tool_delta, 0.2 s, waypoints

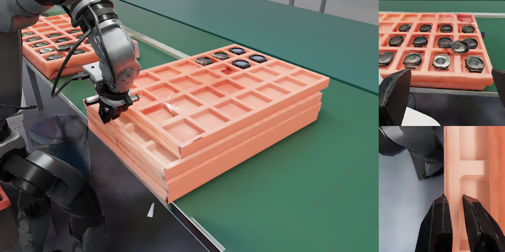R -171 377 623, -30 86 41, 78 -3 63, 14. L -566 297 1012, 70 27 67, 69 1 -72, 80. Camera 460, 1 53 84, 100 -1 0

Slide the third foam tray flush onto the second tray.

R499499498500499500486 L500500500
